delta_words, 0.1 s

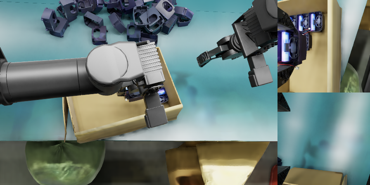R 293 659 390, -6 98 20, -96 0 -29, 107. L 43 673 291, -6 98 21, -96 1 -29, 75. Camera 850, 7 92 38, 100 -8 0

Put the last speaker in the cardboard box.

R right 0 open 1 L left 1 down 42 near 1 tipaway 0 close 35
